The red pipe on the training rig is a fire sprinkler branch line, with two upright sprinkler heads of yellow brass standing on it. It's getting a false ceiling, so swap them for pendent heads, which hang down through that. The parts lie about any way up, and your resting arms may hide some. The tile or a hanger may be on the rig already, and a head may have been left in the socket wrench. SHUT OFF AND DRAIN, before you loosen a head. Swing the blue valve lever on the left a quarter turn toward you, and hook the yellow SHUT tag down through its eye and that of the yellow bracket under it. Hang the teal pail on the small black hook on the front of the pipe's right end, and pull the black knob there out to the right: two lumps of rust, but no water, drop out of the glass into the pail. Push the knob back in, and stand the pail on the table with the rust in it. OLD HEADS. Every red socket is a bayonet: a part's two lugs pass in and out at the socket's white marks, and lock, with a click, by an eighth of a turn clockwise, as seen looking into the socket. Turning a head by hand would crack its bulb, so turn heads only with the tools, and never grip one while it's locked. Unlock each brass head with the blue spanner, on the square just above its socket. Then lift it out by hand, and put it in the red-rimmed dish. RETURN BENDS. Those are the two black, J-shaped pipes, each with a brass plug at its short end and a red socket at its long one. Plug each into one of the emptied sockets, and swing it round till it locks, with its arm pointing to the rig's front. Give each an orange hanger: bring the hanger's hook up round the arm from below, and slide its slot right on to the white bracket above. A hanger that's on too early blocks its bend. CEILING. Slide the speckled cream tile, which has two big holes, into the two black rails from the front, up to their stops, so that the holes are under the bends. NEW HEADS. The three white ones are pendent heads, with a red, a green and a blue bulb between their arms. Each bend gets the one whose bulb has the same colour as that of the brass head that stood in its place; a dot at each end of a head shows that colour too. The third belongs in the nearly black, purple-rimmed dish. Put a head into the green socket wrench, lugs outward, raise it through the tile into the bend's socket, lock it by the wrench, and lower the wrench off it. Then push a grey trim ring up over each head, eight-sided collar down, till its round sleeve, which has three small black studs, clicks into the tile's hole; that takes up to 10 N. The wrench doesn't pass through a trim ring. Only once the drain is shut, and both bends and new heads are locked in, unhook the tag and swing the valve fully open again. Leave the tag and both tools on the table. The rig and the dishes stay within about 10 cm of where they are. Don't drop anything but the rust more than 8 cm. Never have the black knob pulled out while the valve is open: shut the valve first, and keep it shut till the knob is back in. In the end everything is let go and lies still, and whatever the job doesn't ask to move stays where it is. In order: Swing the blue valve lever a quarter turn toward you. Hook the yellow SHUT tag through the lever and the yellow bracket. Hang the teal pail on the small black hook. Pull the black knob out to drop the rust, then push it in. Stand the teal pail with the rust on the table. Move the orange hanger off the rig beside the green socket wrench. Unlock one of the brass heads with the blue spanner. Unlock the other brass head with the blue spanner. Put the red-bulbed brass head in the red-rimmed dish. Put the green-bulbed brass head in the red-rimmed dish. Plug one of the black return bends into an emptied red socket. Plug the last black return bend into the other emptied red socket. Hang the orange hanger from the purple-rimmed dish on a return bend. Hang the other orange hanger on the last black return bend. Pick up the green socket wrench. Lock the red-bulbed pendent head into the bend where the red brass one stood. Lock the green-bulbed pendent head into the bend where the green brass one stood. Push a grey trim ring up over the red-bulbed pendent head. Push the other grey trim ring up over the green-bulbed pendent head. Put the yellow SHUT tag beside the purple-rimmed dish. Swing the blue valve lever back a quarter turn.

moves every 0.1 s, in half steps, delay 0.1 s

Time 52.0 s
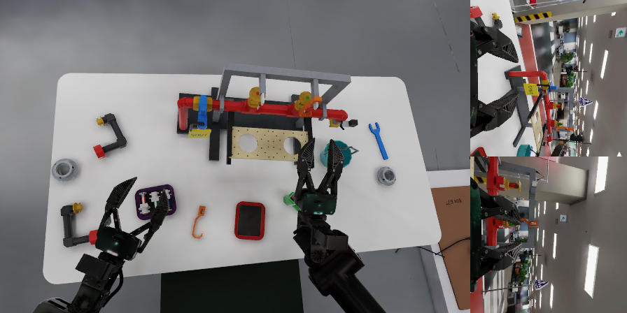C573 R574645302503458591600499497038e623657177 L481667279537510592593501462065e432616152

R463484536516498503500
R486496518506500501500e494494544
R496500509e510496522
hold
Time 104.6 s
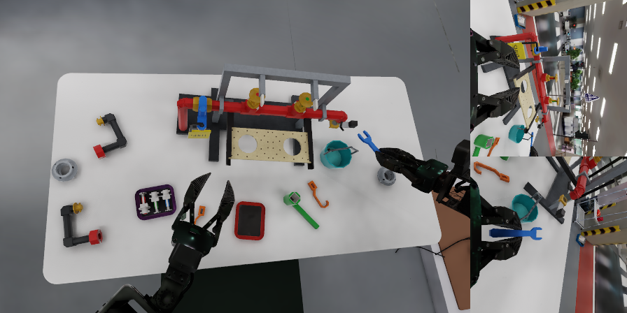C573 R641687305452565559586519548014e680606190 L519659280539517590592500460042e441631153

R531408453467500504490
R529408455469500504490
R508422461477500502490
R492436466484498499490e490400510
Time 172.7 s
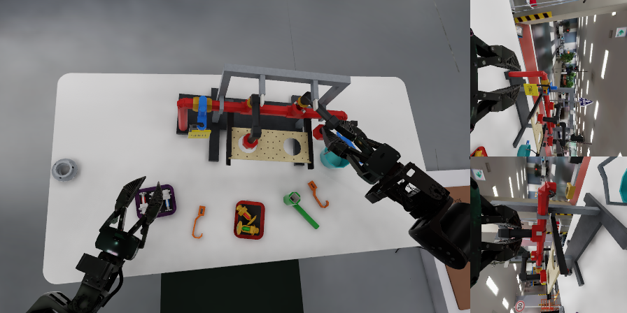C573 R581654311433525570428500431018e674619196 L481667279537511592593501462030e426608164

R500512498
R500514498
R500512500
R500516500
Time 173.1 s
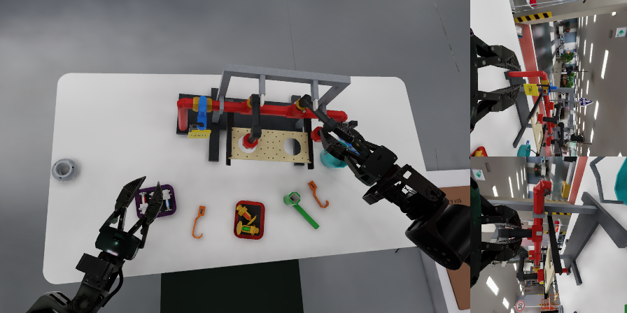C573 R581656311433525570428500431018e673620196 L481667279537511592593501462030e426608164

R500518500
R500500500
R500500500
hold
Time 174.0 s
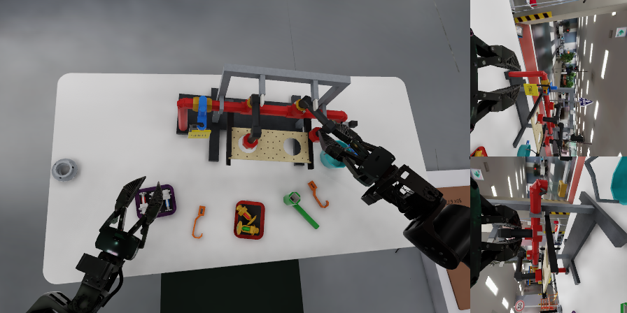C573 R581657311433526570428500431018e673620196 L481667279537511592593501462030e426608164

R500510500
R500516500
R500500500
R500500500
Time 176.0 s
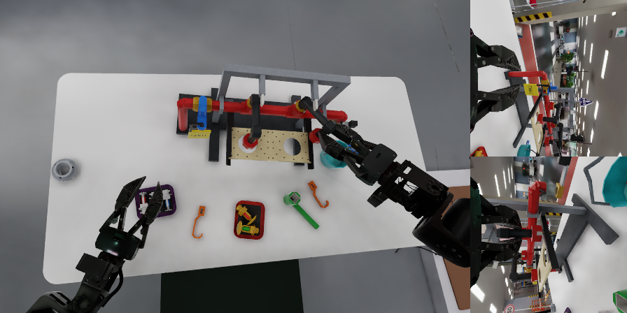C573 R581658310436535568427500431018e674617199 L481667279537511592593501462030e426608164

R503510496494502499490
hold
hold
hold
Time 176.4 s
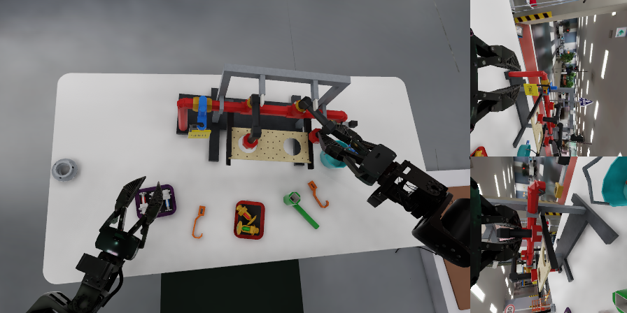C573 R581659310436536568427499432018e674617199 L481667279537511592593501462030e426608164

R502496500497498495490
R502494500496498491490
R502500502497498493490
R502508500
R502512500
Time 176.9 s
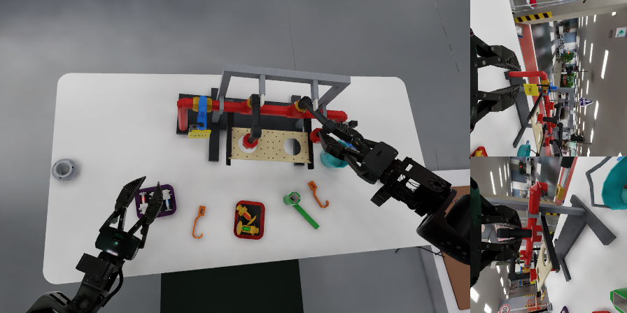C573 R581658310437540566428500431018e674616200 L481667279537511592593501462030e426608164

R502510500
R502506500
R502504500
R502504500
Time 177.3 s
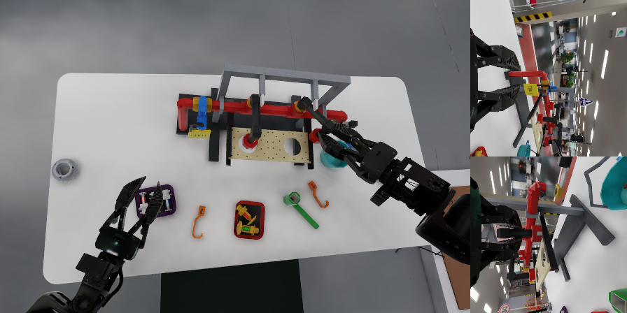C573 R581659310436540566428500431018e673617200 L481667279537511592593501462030e426608164

hold
R497502495500510500490
R493502493500516498490
R490502490500518498490
R491498492500514500490
R491498492500514500490
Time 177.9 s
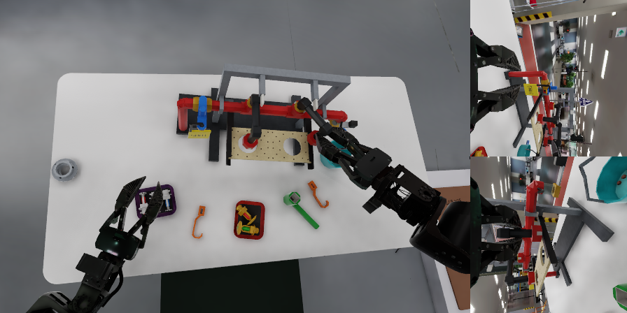C573 R580660309444540572421500439018e673619199 L481667279537511592593501462030e426608164

R489498494500516500490
R487498491500518500490
R491498494500512500490
R491498494500512500490
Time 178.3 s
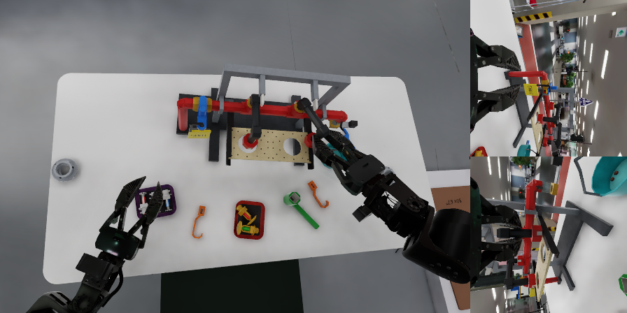C573 R578660308453541578414500448018e670623199 L481667279537511592593501462030e426608164

R489498494500518500490
R487498493500520502490
R491498496500512502490
R491498496502512500490
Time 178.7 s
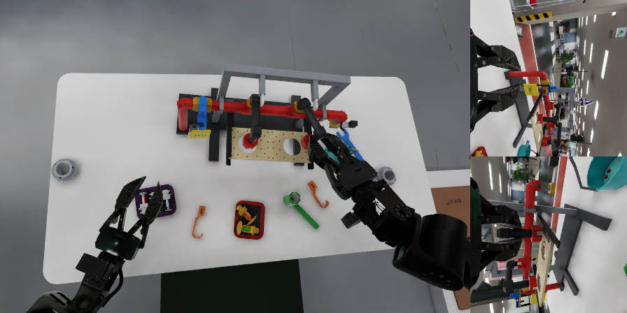C573 R576660307462541583409500459018e666628199 L481667279537511592593501462030e426608164

R489498496502518500490
R487498493500520500490
R489498496500512500490
R489498496500512500490
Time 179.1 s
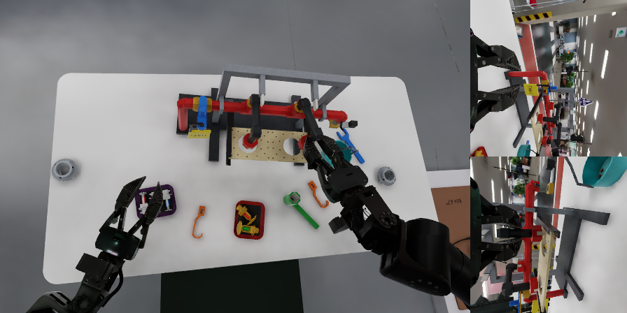C573 R574660306473540587405500470018e661634200 L481667279537511592593501462030e426608164

R489498496500516500490
R485498495500518500490
R489500496500514500490
R488500498500514500490
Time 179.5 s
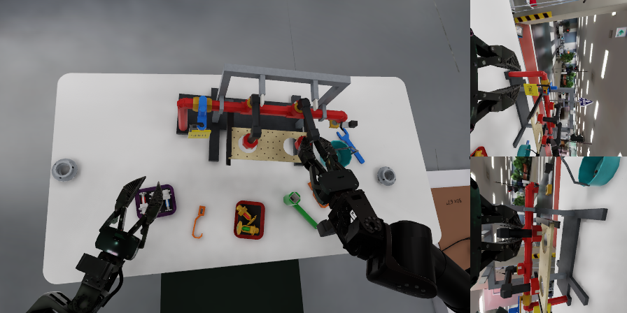C573 R572660305483540590402500481018e654640201 L481667279537511592593501462030e426608164

R486500497500516500490
R484498497500518500490
R488500498500512500490
R490500498500512500490
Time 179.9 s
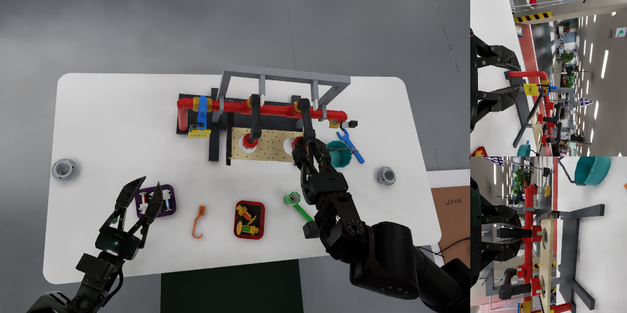C573 R570660305494540591400500493018e645645202 L481667279537511592593501462030e426608164

R486500497500516500490
R484500497500520500490
R488500498500514500490
R494500499
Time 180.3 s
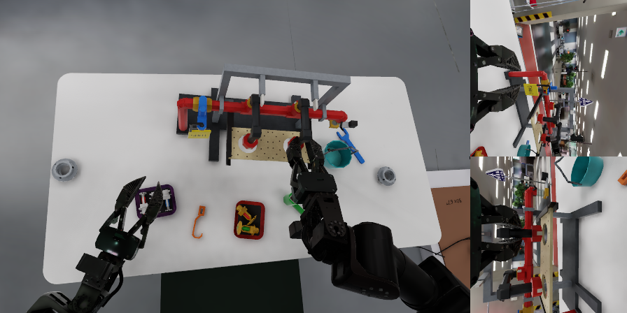C573 R568660305504540591400500505018e637649203 L481667279537511592593501462030e426608164

hold
hold
hold
R500500500500500500514 L507516497480484498500
R500498500500500500514 L514532492462470495500
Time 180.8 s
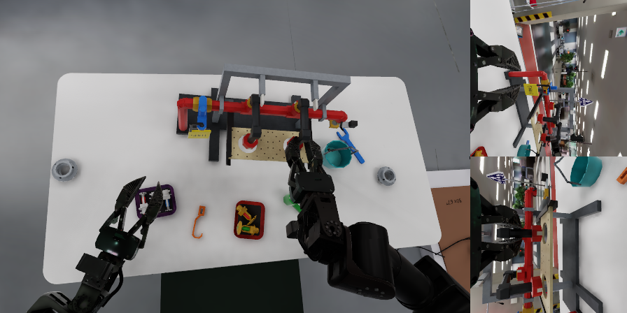C573 R568660305506540591400500506018e635649204 L480668279534514593594500466030e426608164

R498498498500500500512 L534534482454468493500
R497498495500498500505 L532538482450464494500
R497492483 L544530484450470494500
R497486473 L549526489450472494500
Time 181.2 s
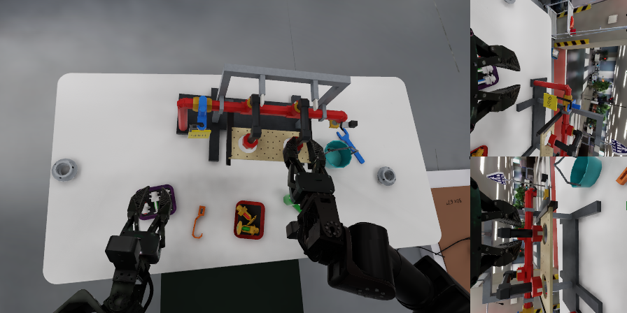C573 R568659304506540591400500506030e636649203 L483680275509547588599490495030e425605168

R501486462498502510500 L558524493448478496500
R504486456497504518500 L568520497448486494500
R515492464492508529500 L569518499452498497500
R523496474490512541500 L566526496451506501500
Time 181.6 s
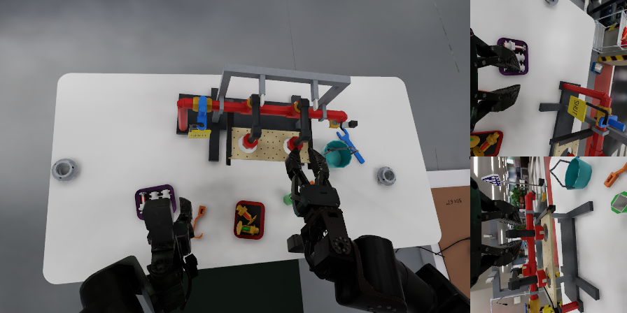C573 R568657296503543590401491508030e637650198 L494689269499580560599491514030e433622174

R535504486488516553500 L560530493452518505500
R538512491484518562500 L558532493454530505500
R546514495484520562500 L544528494464534507500
R545512497486520562500 L536524495472536507500
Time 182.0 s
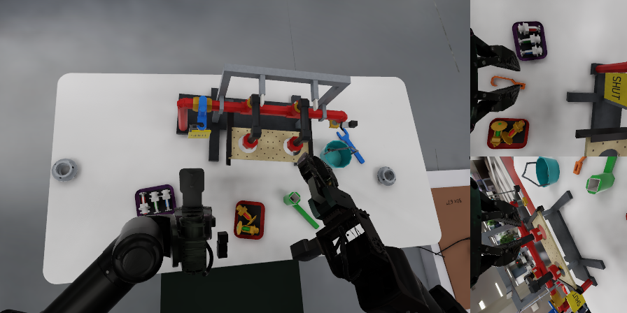C573 R573658293493551585414454521030e640651186 L506697264502596527600497501030e444632193

R546512495486520562500 L524518492478526506500e515472572
R548514493486520562500 L515512497485516503500e503466558
R551514487486520561500 L502506502495508503500
R556516482487520559500 L497504504
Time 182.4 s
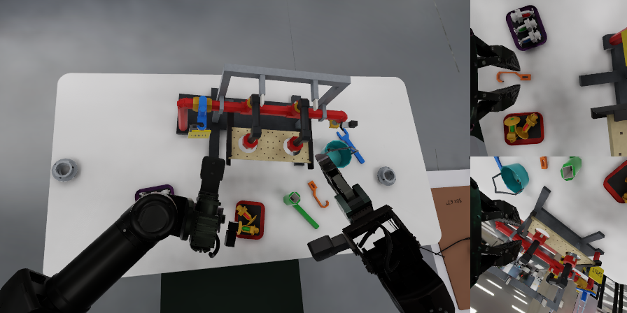C573 R580661292478554581448423537030e642650171 L511700262503599513599499484030e447629206

R559518477489522559500 Le491478515
R566522472489524559500 Le486472518
R565524470489522559500 L497496504
R567522470489522559500
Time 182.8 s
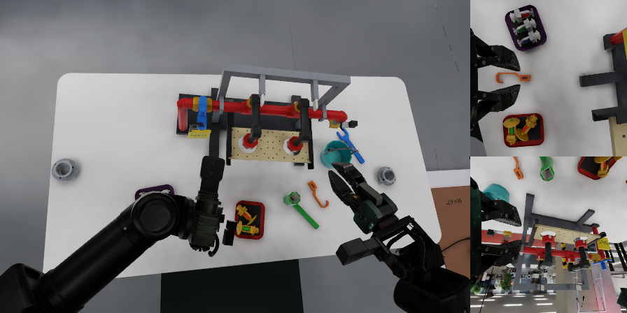C573 R590664287465547581493413548030e642646155 L511700262502599513599500484030e446626208

R566522474487522559500
R567520480487522559500 Le489472514
R561512491487520559500 Le488468518
R557510499487520559500 L494500501
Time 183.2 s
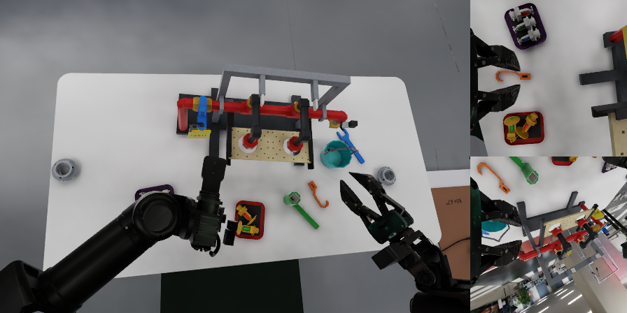C573 R600667282456537582539425554030e640642143 L511700262503599513599499484030e445624209

R554504504488520561500e498496491 L498502500
R552504504486520561500e505494495 L500502498
R550506504487518559500 Le493476513
R548502503488518561500 Le493474515
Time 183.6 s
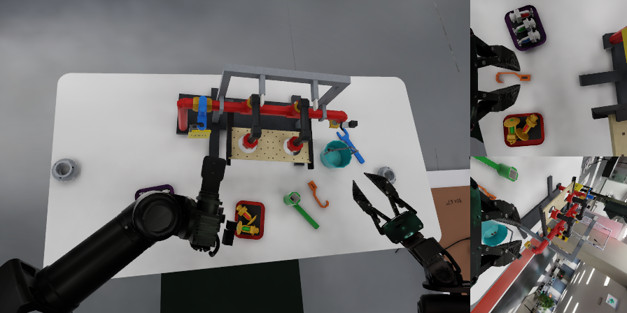C573 R609667282453523585574458553030e638642141 L511700262503599513599499484030e445623210

R544502504490516553500e504498501 L496498501
R540500506491514545500e520492502
R524504501492508529500
R516506501494506519500
